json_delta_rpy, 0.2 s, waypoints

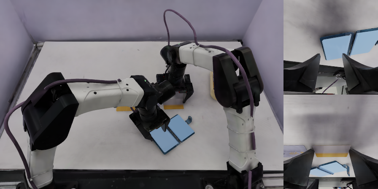R 356 -148 13, 3 0 -100, 0 -100 0, 85. L 189 -62 42, 7 -13 -99, 54 -83 14, 56. Camera -123 2 705, 59 -2 -80, -3 -100 0

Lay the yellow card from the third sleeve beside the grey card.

{"right": {"position": {"x": 0.7, "y": 0.1, "z": 3.0}, "rotation": {"roll": 0.4, "pitch": -0.5, "yaw": 0.1}, "grip": 0.84}, "left": {"rotation": {"roll": 0.0, "pitch": 0.0, "yaw": -0.1}, "grip": 0.62}}
